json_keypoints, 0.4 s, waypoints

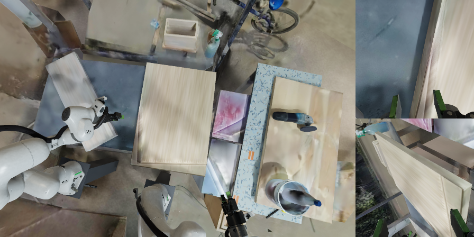R 153 -692 180, 80 43 -42, -48 5 -87, 80. L 429 50 139, 18 -42 -89, 41 -79 46, 46. Camera 368 -353 1287, 13 3 -99, 25 -97 0
{"right": {"points": [56.9, -743.8, 230.3, 177.1, -694.8, 223.7, 128.8, -690.1, 136.2]}, "left": {"points": [408.3, 100.2, 246.1, 442.8, 23.4, 154.4, 416.0, 75.8, 124.3]}}

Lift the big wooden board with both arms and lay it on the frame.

{"right": {"points": [58.3, -679.0, 111.6, 167.5, -612.8, 142.1, 144.9, -613.2, 38.1]}, "left": {"points": [461.0, 115.2, 223.2, 500.4, 8.2, 169.8, 479.7, 55.8, 113.8]}}
